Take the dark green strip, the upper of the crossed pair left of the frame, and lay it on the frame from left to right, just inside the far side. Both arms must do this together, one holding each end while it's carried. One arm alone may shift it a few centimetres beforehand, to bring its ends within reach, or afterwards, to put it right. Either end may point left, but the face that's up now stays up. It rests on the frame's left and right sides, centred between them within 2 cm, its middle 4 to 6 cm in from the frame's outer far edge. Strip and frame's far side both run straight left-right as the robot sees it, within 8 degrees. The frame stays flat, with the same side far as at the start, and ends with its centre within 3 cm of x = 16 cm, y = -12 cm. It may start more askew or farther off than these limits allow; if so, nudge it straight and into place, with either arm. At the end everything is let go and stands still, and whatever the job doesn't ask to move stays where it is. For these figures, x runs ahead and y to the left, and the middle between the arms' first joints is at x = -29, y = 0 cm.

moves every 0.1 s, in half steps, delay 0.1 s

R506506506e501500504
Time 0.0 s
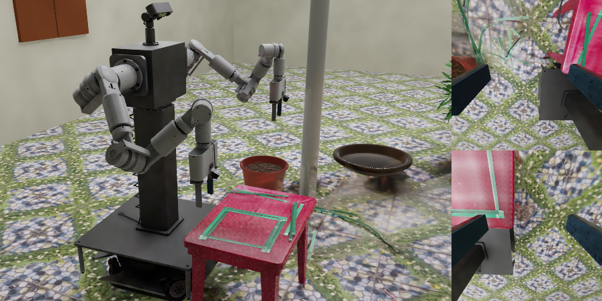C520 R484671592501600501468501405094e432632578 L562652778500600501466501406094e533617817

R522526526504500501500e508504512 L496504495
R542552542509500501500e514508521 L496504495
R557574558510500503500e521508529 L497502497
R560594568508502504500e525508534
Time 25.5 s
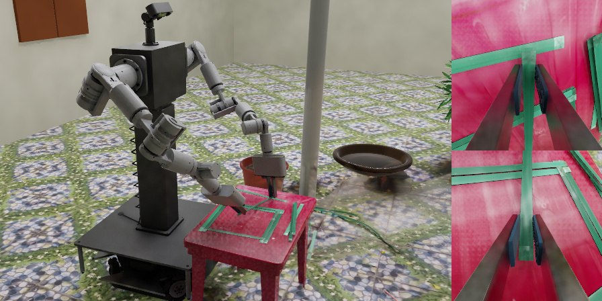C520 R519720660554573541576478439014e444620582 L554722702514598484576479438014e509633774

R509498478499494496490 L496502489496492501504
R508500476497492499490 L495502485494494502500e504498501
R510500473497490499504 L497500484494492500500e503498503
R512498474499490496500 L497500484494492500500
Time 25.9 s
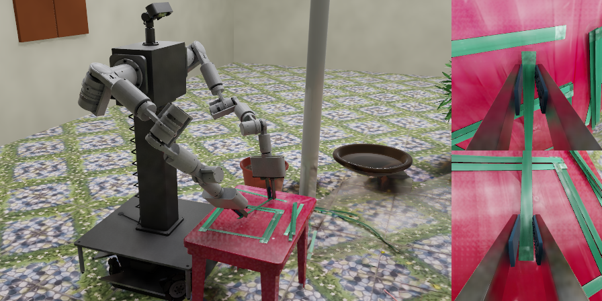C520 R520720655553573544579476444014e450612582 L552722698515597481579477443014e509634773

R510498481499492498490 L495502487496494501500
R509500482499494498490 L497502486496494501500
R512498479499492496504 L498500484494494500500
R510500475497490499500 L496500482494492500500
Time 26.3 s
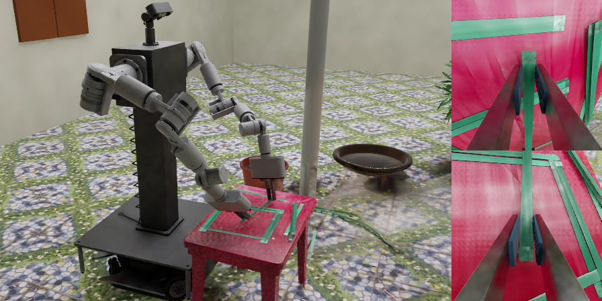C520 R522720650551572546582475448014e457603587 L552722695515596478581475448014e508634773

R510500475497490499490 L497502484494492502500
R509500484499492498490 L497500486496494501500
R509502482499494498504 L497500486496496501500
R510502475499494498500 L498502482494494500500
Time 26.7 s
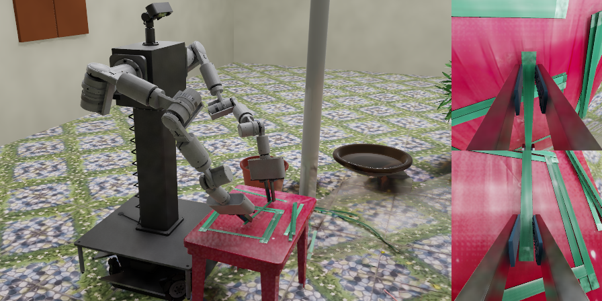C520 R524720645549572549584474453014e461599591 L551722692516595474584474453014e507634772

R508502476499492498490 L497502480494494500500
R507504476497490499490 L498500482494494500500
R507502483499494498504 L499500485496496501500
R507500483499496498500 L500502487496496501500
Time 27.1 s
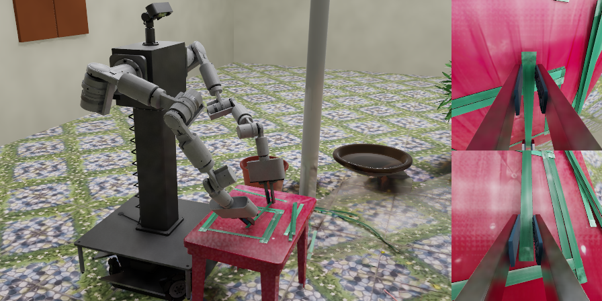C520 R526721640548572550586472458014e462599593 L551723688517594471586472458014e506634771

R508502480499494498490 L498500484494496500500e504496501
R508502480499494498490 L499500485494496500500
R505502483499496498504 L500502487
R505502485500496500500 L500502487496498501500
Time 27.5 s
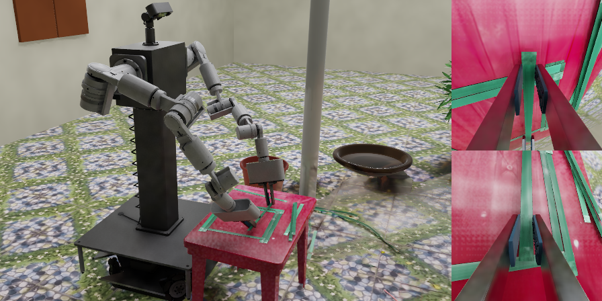C520 R528721636547572552587471461014e462601593 L550723685517593468587471461014e506634770

R505502485498496501490 L500500487496496501500
R505500490 L499500492
R503502490499496498504 L501500491497498499500
R503502490 L501500491
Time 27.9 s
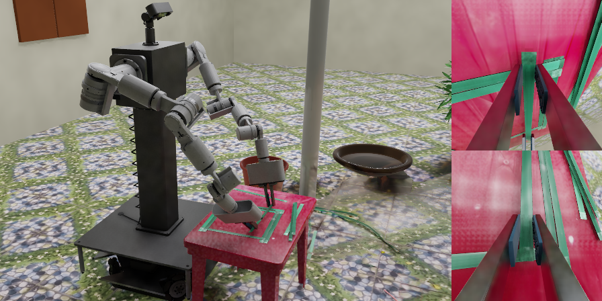C520 R529721633546572552588470464014e462602594 L550723682517593466588471463014e506633769

R505502490500498500490 L500500494498498501500
R503502490 L500500494496498501490
R501502491500498500504 L500500494496500501504
R504500492 L500500494
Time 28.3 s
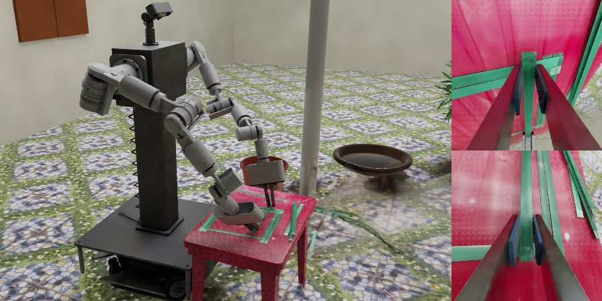C520 R530722631545572553589470465014e462603594 L550723681517592465589470465014e505633768

R502502495500498500490 L500500494500498500500
R501502496 L500500494
R500500494497498499504 L501500496497498499500
R502500493 L501500496
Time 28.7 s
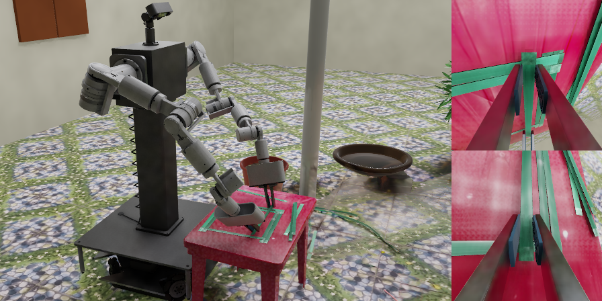C520 R531722630545572554589470466014e462604594 L550723680517592464589470466014e505632767

R502502495500498500490 L499502498498500501490
R501502497 L501500496
R501502496500500500504 L501500496500500500504
R502500495 L501498496
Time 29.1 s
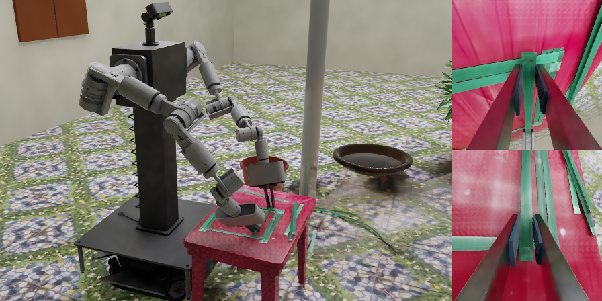C520 R531722629545572554589469467014e462605594 L550723679517591463589469467014e505632767

R501500496500498500490 L501500497498498501490
R501502496 L501500496498498501504
R502502495500498500504
R501502496 L501500496498500501490
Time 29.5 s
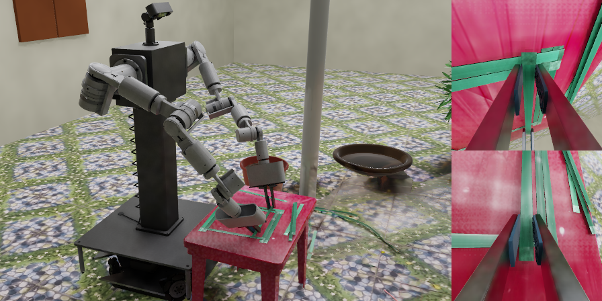C520 R531722628544571554590469468014e461606594 L550724678517591462590470468014e505631767

R501502496500498500490 L501500496
L501500497500500500504
R500500500497500499504
L500500500500500500490
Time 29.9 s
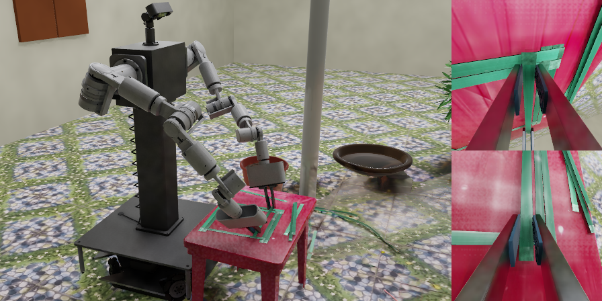C520 R532722627544571555590469468014e461607595 L550724677517591462590470468014e505631766

R500498500500500500490
R500500500 L500500500500500500504
R500500500500500500504
L500500500500500500490
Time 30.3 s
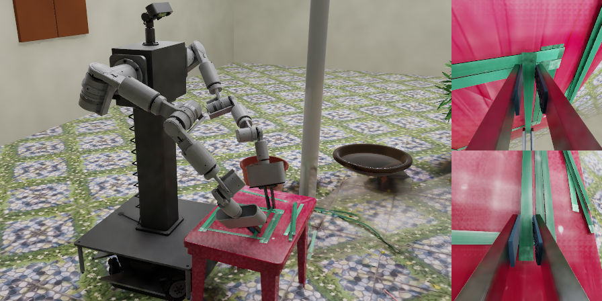C520 R531722627544572554590469468014e461606595 L550724677517591462590470468014e505630766

R500500500500500500490
R500500500500500500514 L500500500500500500514
R500500500500500500512 L500498500500500500512
R500490500500500500509 L498490501500500500509
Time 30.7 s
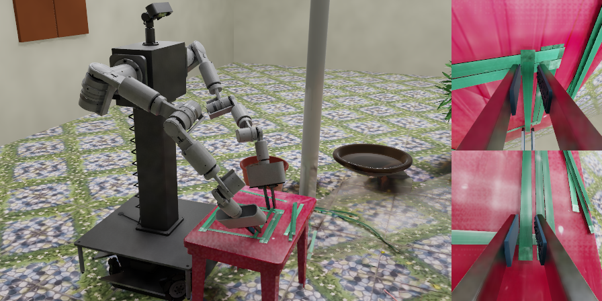C520 R531722627544572554590469469022e461606594 L550724677517591462590470468022e506631766

R498482501 L499484503
R492464496500500500509 L497466510500500500509
R486452490500500500509 L493452515500498500508
R477438478500502500511 L489440529499500498511
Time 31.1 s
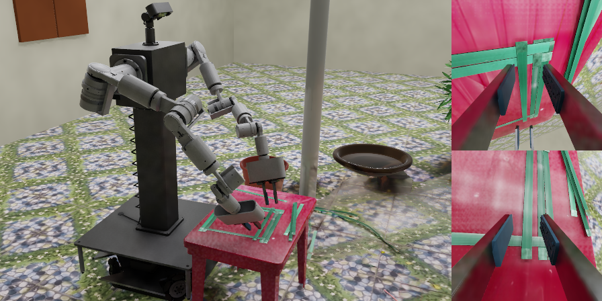C520 R529717628542572555590469470034e462599592 L550717678518590461590469468034e507633771

R467430471500502500508 L487436547500500500508
R465434466500502500509 L489442553500500500509e498536547
R463442466500500500506 L491446552500500500506e490532537
R476458474 L494464538
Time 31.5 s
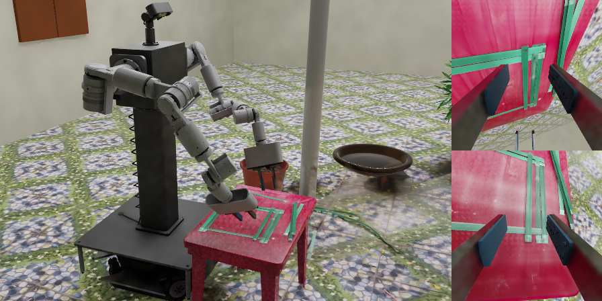C520 R522704622543572555590470470048e459584584 L547703687518590461589468468048e508640781

R486474484 L495478523
R493488492 L498490511
R499496498 L499498504
hold
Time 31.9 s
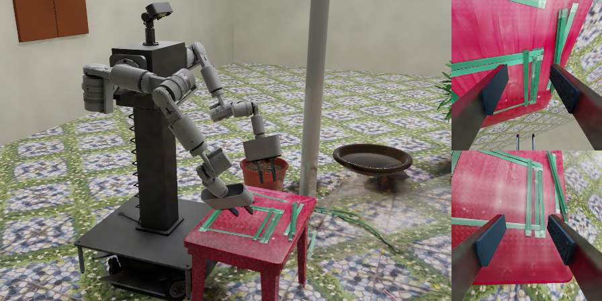C520 R519699620543572555590469470049e456578580 L547699691518590461589468469049e508642785

hold
hold
hold
hold
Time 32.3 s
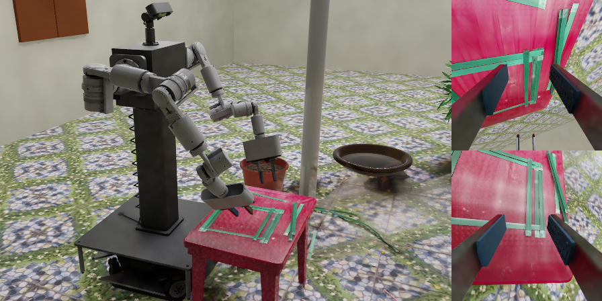C520 R519699620543572555590469470049e456578580 L547699691518590461589468469049e508642785

hold
hold
hold
hold
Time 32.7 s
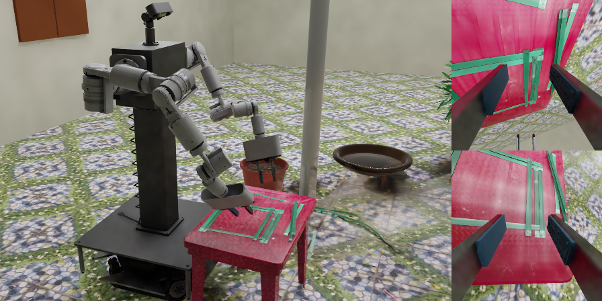C520 R519699620543572555590469470049e456578580 L547699691518590461589468469049e508642785

hold
hold
hold
hold
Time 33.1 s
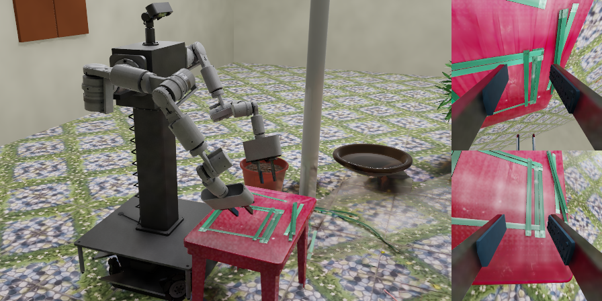C520 R519699620543572555590469470049e456578580 L547699691518590461589468469049e508642785

done
